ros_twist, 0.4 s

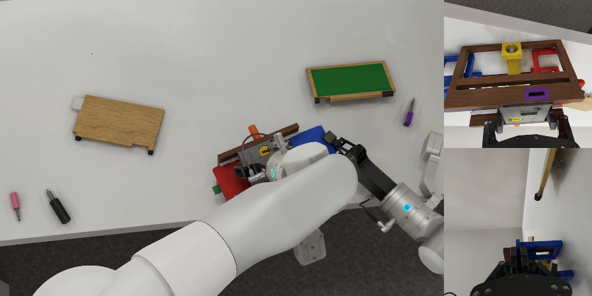R 598 -146 70, 80 60 -1, 0 -1 -100, 6. L 565 -19 97, 47 14 -87, -29 96 0, 58. Camera 193 89 1060, 38 -5 -92, -12 -99 0

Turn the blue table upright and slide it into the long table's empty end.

right_twist: {linear: {x: -0.006, y: 0.023, z: 0.000}, angular: {x: 0.00, y: 0.00, z: 0.00}}
right_gripper: {position: 0.000}
left_twist: {linear: {x: 0.000, y: 0.000, z: 0.000}, angular: {x: 0.00, y: 0.00, z: 0.00}}
left_gripper: {position: 0.016}
